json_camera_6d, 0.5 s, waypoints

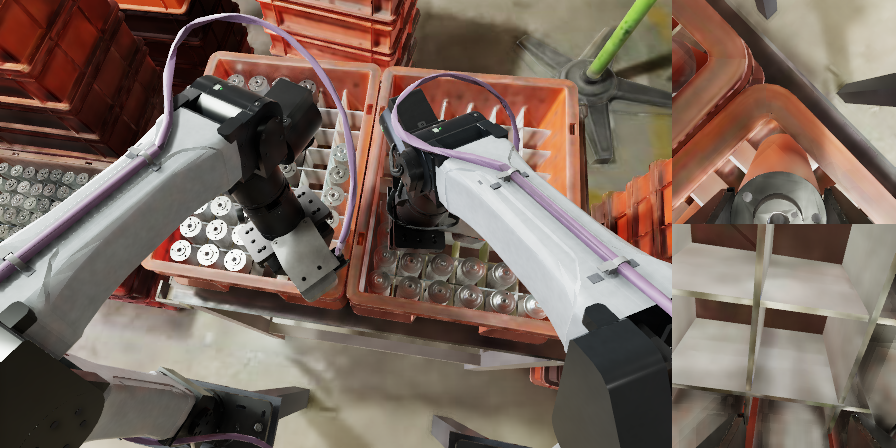R 101 13 609, -6 35 94, -3 94 -35, 39. L -35 50 539, 31 61 73, -80 58 -14, 33. Camera 666, -10 -35 -93
{"right": {"position": [0.101, 0.013, 0.609], "rotation": [0.998, 0.046, 0.051, -0.025, 0.936, -0.350], "gripper": 0.039}, "left": {"position": [-0.035, 0.050, 0.539], "rotation": [0.506, 0.540, -0.672, -0.805, 0.576, -0.143], "gripper": 0.033}}

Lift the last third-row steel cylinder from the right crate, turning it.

{"right": {"position": [0.082, 0.010, 0.611], "rotation": [0.998, 0.047, 0.049, -0.025, 0.931, -0.365], "gripper": 0.039}, "left": {"position": [-0.032, 0.055, 0.563], "rotation": [0.522, 0.495, -0.694, -0.811, 0.540, -0.225], "gripper": 0.018}}
